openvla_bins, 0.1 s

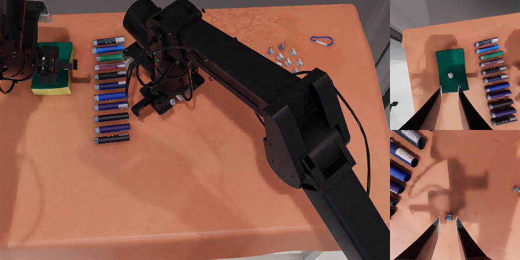R -39 -51 937, -3 37 93, 76 -59 27, 25. L -274 -110 903, 3 -3 100, 100 8 -3, 26. Camera 850, 0 -42 -91

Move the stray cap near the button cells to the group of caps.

128 129 129 128 128 128 0 128 128 128 128 128 128 80
